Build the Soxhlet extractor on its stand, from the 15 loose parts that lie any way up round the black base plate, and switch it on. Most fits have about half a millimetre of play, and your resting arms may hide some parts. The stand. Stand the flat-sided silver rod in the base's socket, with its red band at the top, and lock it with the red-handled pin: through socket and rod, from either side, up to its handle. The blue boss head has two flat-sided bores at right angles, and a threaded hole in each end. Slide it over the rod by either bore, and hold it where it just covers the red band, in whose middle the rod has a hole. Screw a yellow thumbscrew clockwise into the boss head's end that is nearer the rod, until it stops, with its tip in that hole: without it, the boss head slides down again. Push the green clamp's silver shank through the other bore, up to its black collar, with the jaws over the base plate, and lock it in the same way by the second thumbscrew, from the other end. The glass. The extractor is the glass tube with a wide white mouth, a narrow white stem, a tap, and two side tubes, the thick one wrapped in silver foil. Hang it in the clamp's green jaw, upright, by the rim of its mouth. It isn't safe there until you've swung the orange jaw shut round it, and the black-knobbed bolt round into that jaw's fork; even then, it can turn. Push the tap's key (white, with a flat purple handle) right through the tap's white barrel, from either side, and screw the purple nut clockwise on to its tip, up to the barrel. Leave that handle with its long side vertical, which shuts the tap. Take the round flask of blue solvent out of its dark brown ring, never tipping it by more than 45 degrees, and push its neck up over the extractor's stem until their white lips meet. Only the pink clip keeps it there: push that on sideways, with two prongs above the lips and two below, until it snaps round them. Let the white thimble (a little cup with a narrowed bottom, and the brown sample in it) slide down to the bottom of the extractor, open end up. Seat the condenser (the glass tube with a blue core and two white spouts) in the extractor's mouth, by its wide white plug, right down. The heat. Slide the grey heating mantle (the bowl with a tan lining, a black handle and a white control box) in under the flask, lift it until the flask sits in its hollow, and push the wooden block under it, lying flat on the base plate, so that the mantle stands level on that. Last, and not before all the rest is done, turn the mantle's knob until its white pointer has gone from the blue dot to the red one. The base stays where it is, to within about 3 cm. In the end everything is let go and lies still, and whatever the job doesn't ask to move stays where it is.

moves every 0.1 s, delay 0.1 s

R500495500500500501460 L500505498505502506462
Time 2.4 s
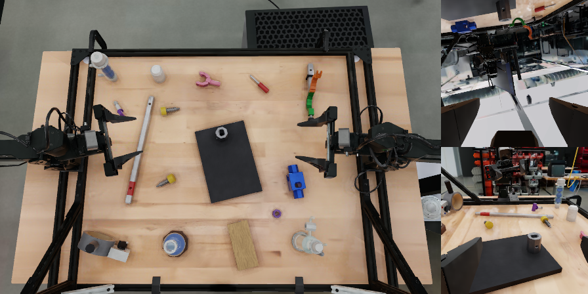C578 R548693298401509510509496599080 L447691300597507521480485597080

R500491500500500502460 L500511497510503512462
R499499502501500498472 L500514497513504516474
R499509503501500494491 L500514497513505516493
R498512507502502490500 L499513498513505516500
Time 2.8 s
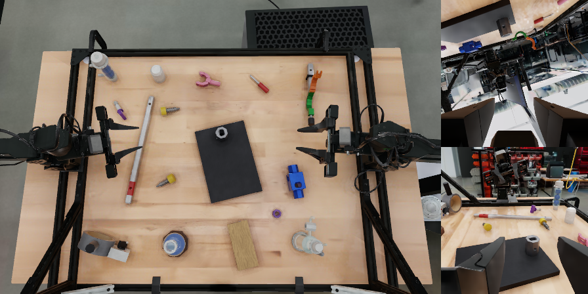C578 R548692299401510511510495599041 L446695299596520519487470595043

R497509510502503488500 L499513498512505516500
R496507512501503487500 L498513498512505516500
R496507512500503488500 L498513498512506516500
R495506511500503488500 L498513499512507516500
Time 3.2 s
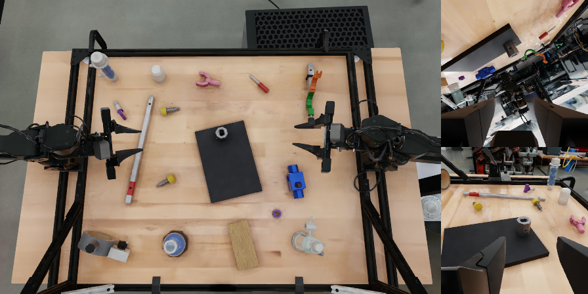C578 R546696303405528515512491599040 L446700298590540517505452588042

R495505512500503489500 L498514500512507516500
R495506513499503490500 L497514500512507516500
R495507513499503490500 L497513500511508516500
R495507512499503490500 L496513500510508516500
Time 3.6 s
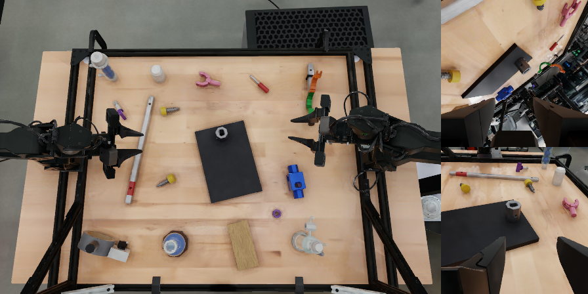C578 R544699308411542519515489598040 L445705298581556516525442577042

R495506512499503491500 L496512500510509516500
R495507512499503491500 L496512500510510516500
R495506512498502492500 L496512501510509516500
R495508511498502492500 L496513501509510516500
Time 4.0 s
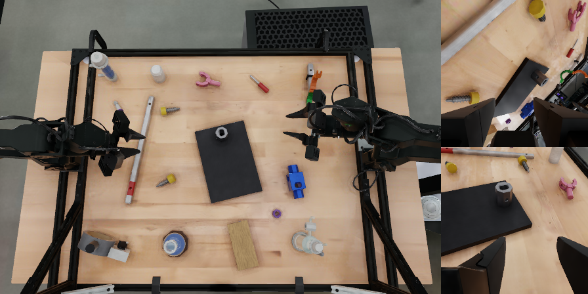C578 R543703312418554521517488598040 L443709298570570515545440566042

R496508512498503492500 L496512500508511516500
R496508510498503492500 L495512501508511516500
R496507512499503493500 L495512500508511516500
R495508511499502494500 L495512501507512515500
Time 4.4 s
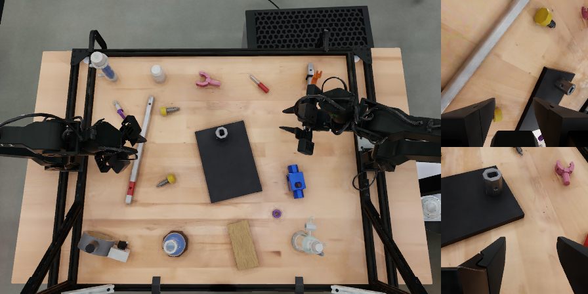C578 R541706317426564522520489597040 L441715298552584514570448549042

R496508511498503494500 L495510500506512515500
R496508511498503494500 L494510501506513516500
R496508512498503495500 L494510500506513516500
R496508512498503495500 L494509501505513515500
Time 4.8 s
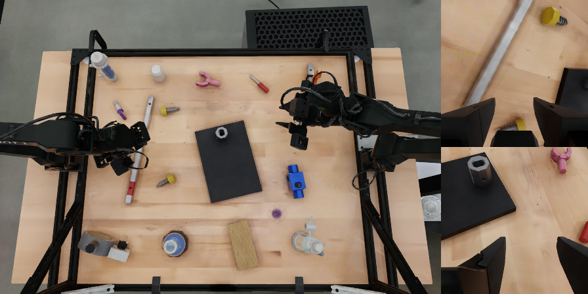C578 R540710321433570523522489597040 L439719299536593513587462531042

R497508511498504495500 L494508501505514515500
R497508511498504496500 L494507502504514514500
R497508512498504496500 L495507501504515514500
R498509512498504496500 L494506501504515514500
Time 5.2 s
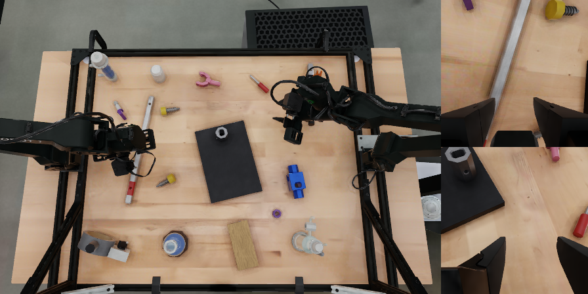C578 R539713325438575525526490596040 L437721299521597513596477514042

R498508511498504497500 L495505502504515514500
R498509511498505497500 L495506503504515513500
R498508512498506498500 L496506503504515513500
R499508512498506498500 L498506502503510508500
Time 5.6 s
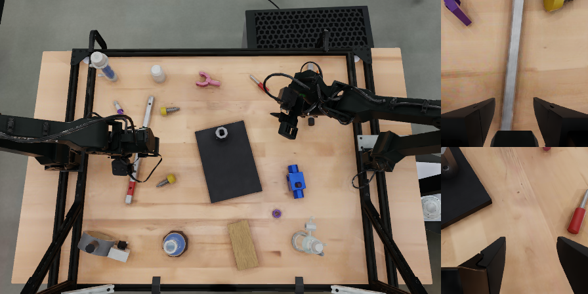C578 R538717330444578527532491594040 L435724300504599516599498490042

R499508512498506498500 L500505501501505503500
R499508512498506498500 L499506501
R499507513499507499500 L499504501
R500507513499507500500 L499502501
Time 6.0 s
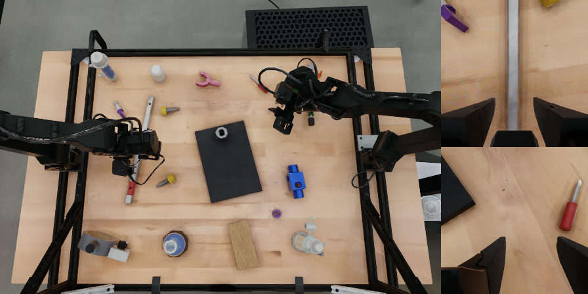C578 R538720334448580529539492592040 L435725300502599517599500485042

R500507512498507500500
R500504508499505500500
R500503507499505500500
R500504508499505501500
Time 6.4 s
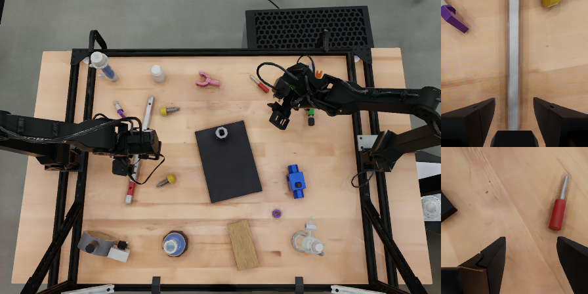C578 R538722338451581532546493588040 L435725300502599517599500485042

R500505509499506501500
R500504508500506501500
R500503506500504501500
R500503506500504501500
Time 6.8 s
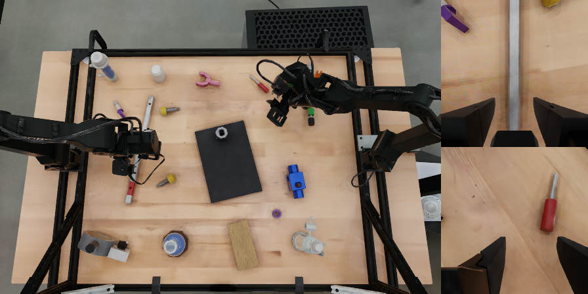C578 R538724341452580536553494585040 L435725300502599517599501485042

R501503506499505501500
R501503506499505501500
R500503505500504501500
R500502505500504501500
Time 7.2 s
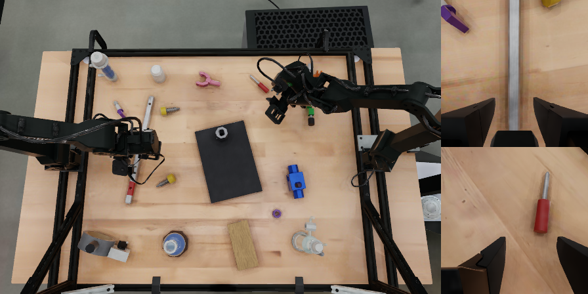C578 R538725344454580538558495581040 L435725300502599517599501485042

R501502504500504501500
R501502505500504501500
R500502505500503501500
R499503504500502501500
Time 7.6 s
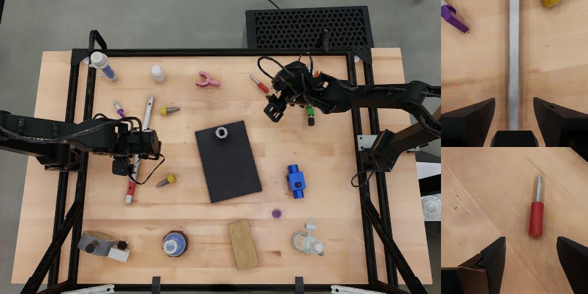C578 R538726345454579541562495579040 L435725300502599517599501485042

R499503504500502502500
R500503504500503502500
R500503504499503501500
R499503503499503501500
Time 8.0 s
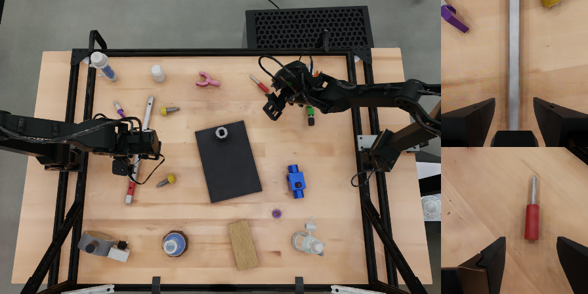C578 R538727347454578542565496576040 L435725300502599517599501485042

R498502503
R499502502
hold
hold
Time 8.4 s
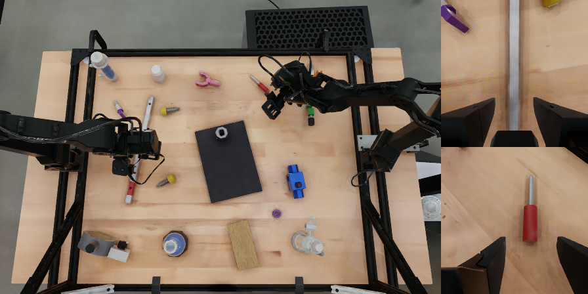C578 R538728348455578543566497575040 L435725300502599517599501485042

hold
R497502502501502500500 L500504500
R496504505501504500500 L501508501
R495505506501504501500 L500510501
R496504506501504501500 L500509501
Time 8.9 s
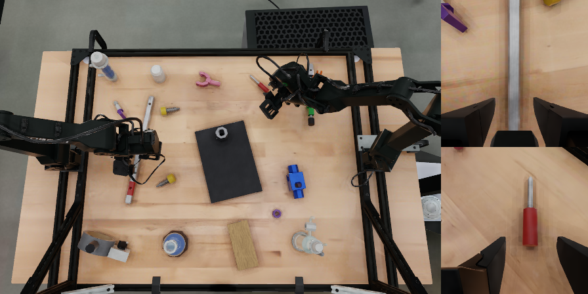C578 R537729349456578545568496573040 L435727301502599517599501485042

R497503504501503500500 L500506501
R498504502 L500505501
R498505502 L500506501
R498505502 L500506501
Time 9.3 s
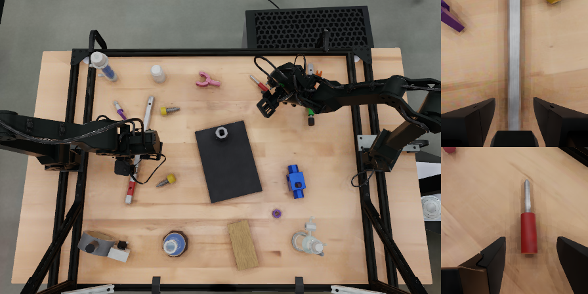C578 R536731350457577547570496571040 L435730301502599517599501485042

R498504503 L501506501
R498505502 L500506501
R498504502 L500505500
R498504501 L500505500
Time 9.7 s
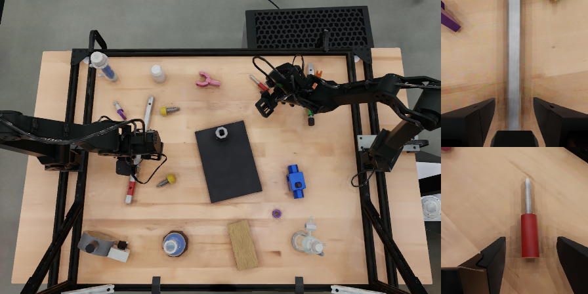C578 R535733351458577547571496571040 L435732301502599517599501485042

R498503502 L500504501
R499504501 L500504501501500501500
R498503502 L500505500
R498504502 L501505500
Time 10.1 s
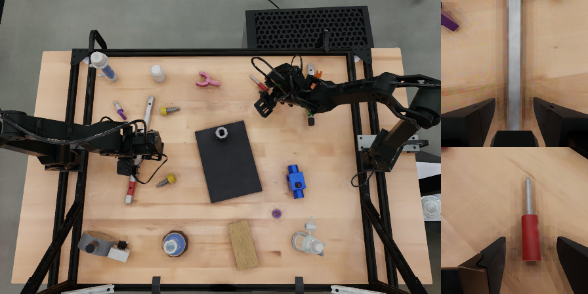C578 R535734352458577547571496571040 L435734301501598517599502484042

R498504502 L500505501
R498504502 L500504501
R498503501 L500504501
R499502501 L500502501
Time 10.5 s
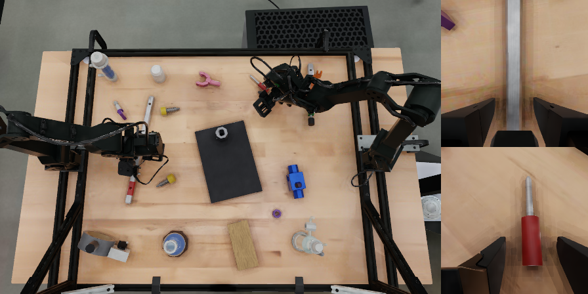C578 R534736352458577547571496570040 L435736302501598517599502485042

hold
hold
hold
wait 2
R500500500500500500460 L500500500500500500460
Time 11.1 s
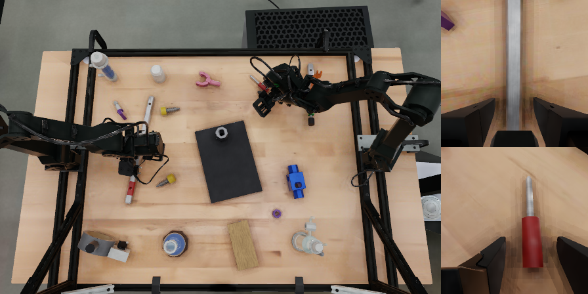C578 R534736353458577547571496570040 L435736302501598517599502485042

R500500499500500501460 L500500500500500500460
R500500499500500500474 L500500500500500500471
R500500500500500500487 L501500500500500500483
R500500501500500500487 L501500499500500500483
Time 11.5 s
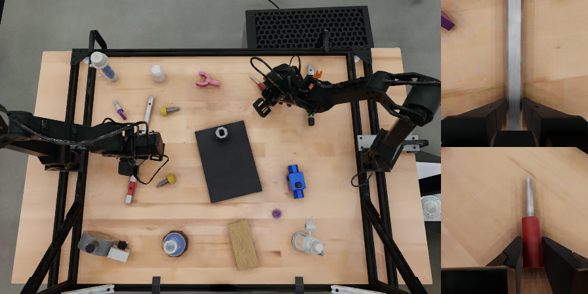C578 R534736352457577547571496570014 L435736302501598517599502485018

R500500500500500500487 L501500500500500500483
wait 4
R500494499 L500494500
R500488499 L501488500
R499485499500499500490 L502485500
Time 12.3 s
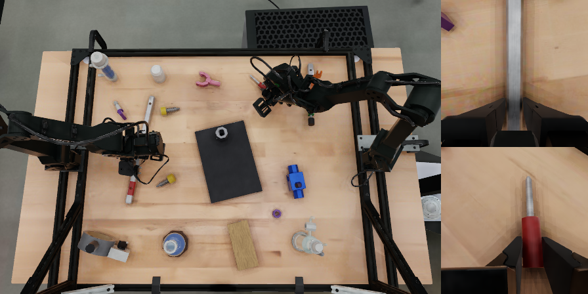C578 R534734352457577547571496571014 L436734302501598517599502485018

R499490493500495499490 L504486499499499498490
R498494488500491498490 L507487499499498497490
R498496486501490497490 L508487499499497497490
R497497486501490497490 L509487500499496496490
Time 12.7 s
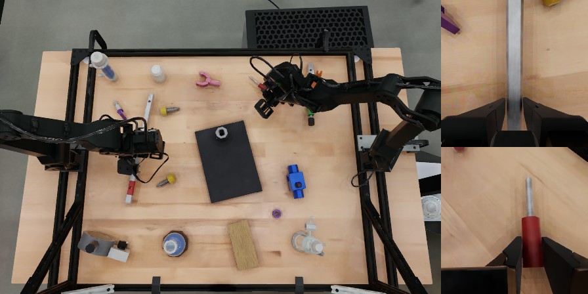C578 R533731349455578543563494577014 L437729301503599517599500487018

R497499485501489497490 L509487500499496496490
R497499485502489497490 L509488500499496496490
R498499485502488497490 L509488500499496496490
R498499485503488497490 L510488500498496496490
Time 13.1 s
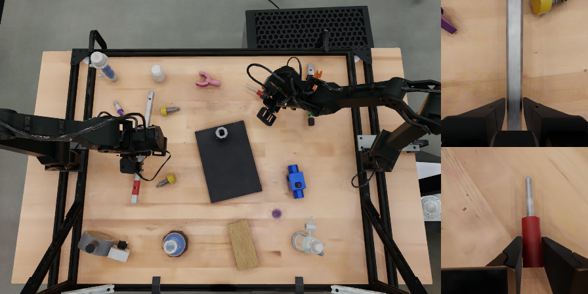C578 R532730344452579538553491585014 L440725301506599516600495492018

R498499486503489498490 L510488500499495495490
R497498486504488498490 L510489500499495495490
R497498486505487498490 L509489500498495495490
R496496486506487498490 L511488501498495495490
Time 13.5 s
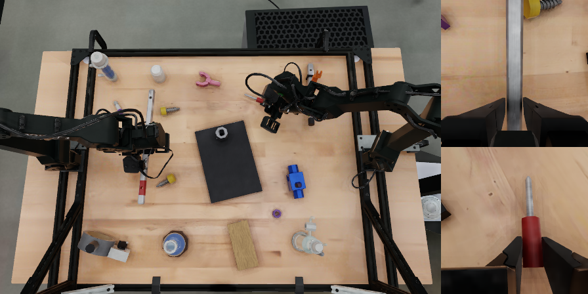C578 R531730337448579533535484592014 L445720302512598514599488500018

R496496486507487498490 L510488500498494495490
R495495487508487499490 L510488500498493494490
R495495488509486499490 L510489500498493494490
R493494488509486499490 L511489501498493493490
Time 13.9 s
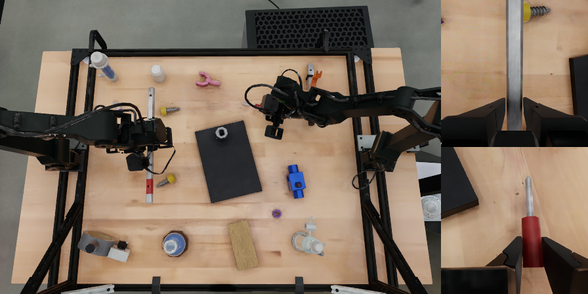C578 R529728332444577531517475595014 L448716301518597513598481509018

R493495488508487499490 L512488501498493493490
R494498487506488500490 L512488501498492493490
R493499486504488500490 L512488501498492493490
R494500486503488500490 L511489501497492493490
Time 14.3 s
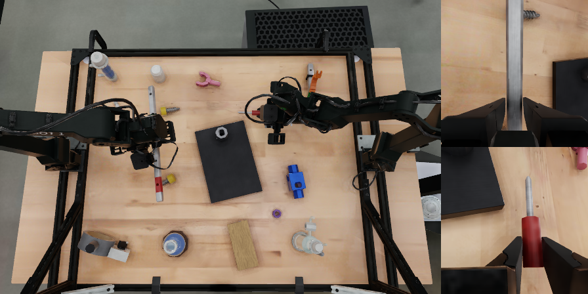C578 R527727327439575526500467594014 L453712302525596513594473520018

R494501486501488500490 L511489501497492492490
R494503487499489500490 L512488501497491492490
R494503486499490500490 L512489501497491492490
R493502487498491501490 L512489502496490492490
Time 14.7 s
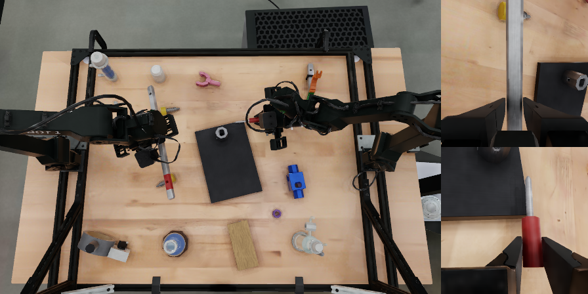C578 R525727322436575518487467593014 L457709302532594513589465530018

R491503487496492501490 L512489502496490492490
R491502489496493501490 L512489502496490492490
R492502493497495500490 L512489502496490491490
R493500495499497500490 L512488502496490491490
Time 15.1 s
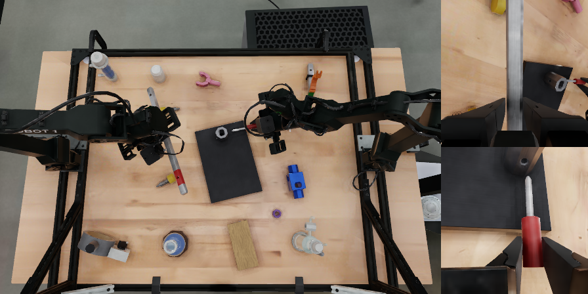C578 R521729317434575506477472593014 L462705303542590513578457546018

R496499498 L512488502495489490490
R498499500 L511489502495489490490
L511489503494489490490
L511490503494489491490
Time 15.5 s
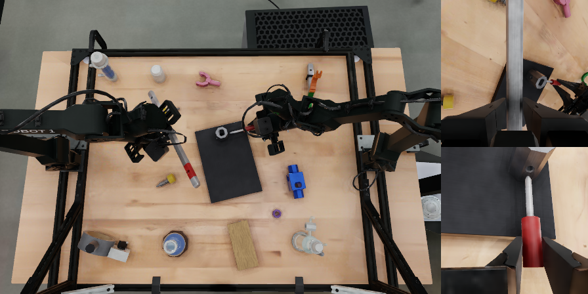C578 R520729316434575506476472593014 L466701304551585514564451560018

L511490503493489491490
L512489503493489490490
L512489503493489489490
L511489502493490490490
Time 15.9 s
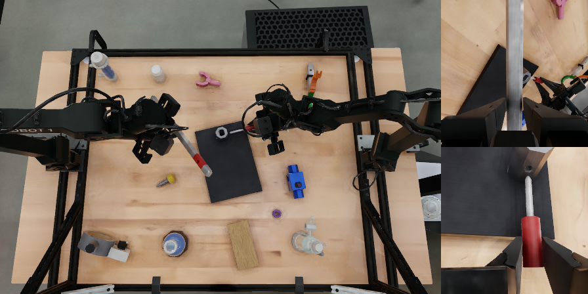C578 R520729316434575506476472593014 L470698305558580515549450571018

L511489502493490490490
L511489503493490490490
L511489503492491489490
L511489503492491490490
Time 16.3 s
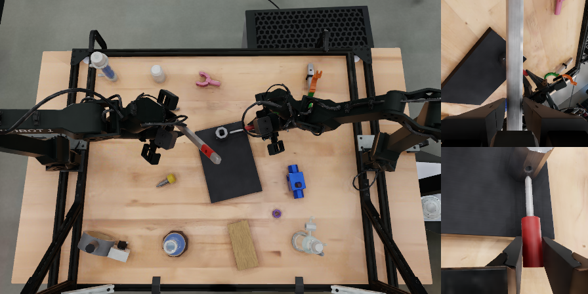C578 R520729316434575506476472593014 L475695306567573516532452582018

L511489504492491490490
L511489503493492490490
L511489502493492489490
L511489503492492490490
